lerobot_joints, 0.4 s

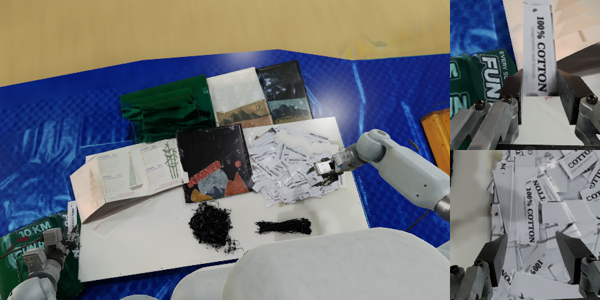R joints -42 30 -21 78 -2 10 -60, 338 -308 111, -6 43 -90, 99 17 1, 51. L joints 104 -64 -70 -90 -20 23 33, 273 584 169, 68 6 -73, 7 -100 -1, 30. Camera 103 66 1190, 35 -5 -94, -14 -99 0
{"right_j1.pos": -42.0, "right_j2.pos": 30.3, "right_j3.pos": -21.2, "right_j4.pos": 78.4, "right_j5.pos": -1.7, "right_j6.pos": 9.7, "right_j7.pos": -60.1, "right_grip.pos": 50, "left_j1.pos": 103.9, "left_j2.pos": -63.6, "left_j3.pos": -69.9, "left_j4.pos": -90.4, "left_j5.pos": -20.2, "left_j6.pos": 22.6, "left_j7.pos": 33.0, "left_grip.pos": 29}

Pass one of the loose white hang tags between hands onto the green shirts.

{"right_j1.pos": -42.9, "right_j2.pos": 31.6, "right_j3.pos": -20.4, "right_j4.pos": 76.8, "right_j5.pos": -2.4, "right_j6.pos": 10.8, "right_j7.pos": -60.2, "right_grip.pos": 51, "left_j1.pos": 95.2, "left_j2.pos": -66.3, "left_j3.pos": -73.5, "left_j4.pos": -77.8, "left_j5.pos": -21.7, "left_j6.pos": 22.5, "left_j7.pos": 25.5, "left_grip.pos": 23}
